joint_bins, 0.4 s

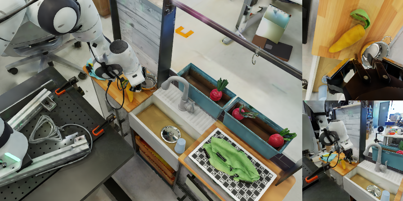R joints 7 61 0 -109 33 187 38, 611 7 35, 28 -3 -96, 87 43 24, 33. Camera 145 -595 1044, 36 42 -83, 75 -66 -1

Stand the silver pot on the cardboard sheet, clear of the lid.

127 128 129 128 128 129 128 0
